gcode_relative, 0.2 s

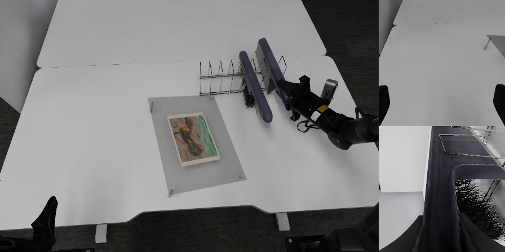R 461 -304 128, 87 42 -24, -20 -15 -97, 30. L 112 301 273, 90 1 -43, -1 -100 -6, 101. Camera 16 7 701, 49 -3 -87, -5 -100 0

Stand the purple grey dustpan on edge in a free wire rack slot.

T1 G91 G1 X-0.3 Y0.1 Z-0.3 A0.0 B0.0 C0.0 S0.0
